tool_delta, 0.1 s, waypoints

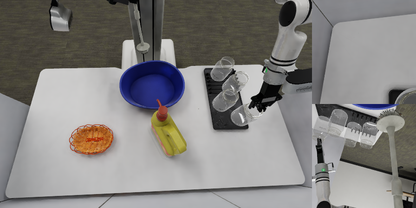R -60 272 425, 95 29 13, -20 25 95, 15. L 406 504 179, 24 89 -39, -97 21 -13, 5. Camera 650, 2 93 36, 100 -2 0

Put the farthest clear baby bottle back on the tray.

R501500500500502500485 L491505519500500500495
